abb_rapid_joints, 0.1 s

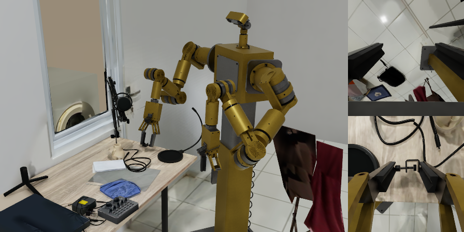R joints -56 105 84 -95 -6 111 -18, 462 -58 52, 27 22 -94, 66 -75 1, 46. L joints 33 50 -62 -114 -78 134 -70, 354 472 105, 1 -2 -100, -1 -100 2, 91. Camera 947 1674 865, -33 -88 -34, -94 35 0
T_ROB_R: MoveAbsJ [-56.0,105.0,83.9,-95.0,-6.1,111.1,-17.6], vmax, fine, tool0;
T_ROB_R: g_MoveTo 46.0;
T_ROB_L: MoveAbsJ [32.7,49.6,-62.0,-114.3,-78.2,134.2,-70.3], vmax, fine, tool0;
T_ROB_L: g_MoveTo 91.0;

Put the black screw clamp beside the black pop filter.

T_ROB_R: MoveAbsJ [-57.4,106.9,77.7,-95.5,-4.6,111.7,-13.6], vmax, fine, tool0;
T_ROB_R: g_MoveTo 24.7;
